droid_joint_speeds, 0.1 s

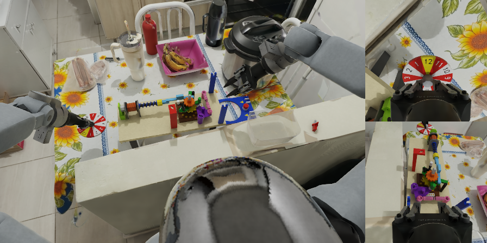R joints -117 -29 73 90 56 -7 -60, 514 -250 320, 20 58 -79, 98 -11 17, 37. L joints 116 52 -40 -90 69 -17 -18, 588 284 186, 36 -27 -89, 62 79 1, 22. Camera 4 48 1019, 51 -13 -85, -25 -97 0

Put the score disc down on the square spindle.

[0.46, 0.86, -0.12, 0.18, -0.45, 0.13, -0.25, 0.63, -0.46, 0.13, 0.01, -0.18, 0.21, -0.21, -0.42, 1.00]
